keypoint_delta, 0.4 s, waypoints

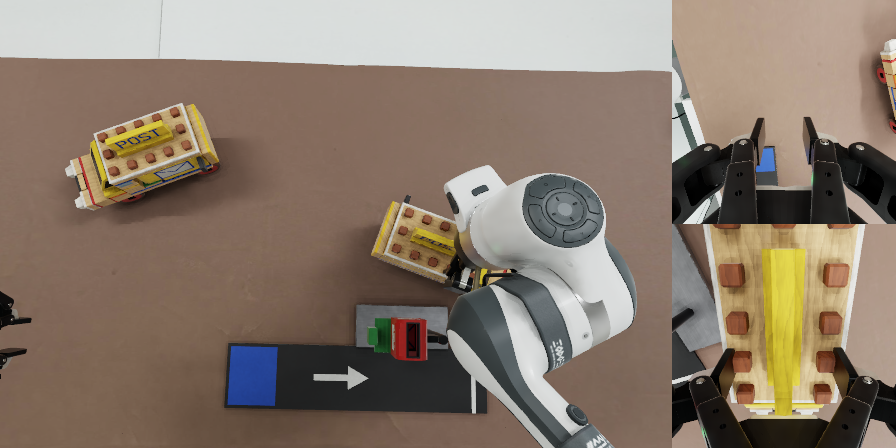R 217 716 66, 2 100 -1, 35 1 94, 78. L -400 586 -57, 0 100 1, 8 -1 100, 36. Camera 878, 2 99 15, 100 -2 0

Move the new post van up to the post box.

R432455511513501541482499469 L500500500500499500500499500
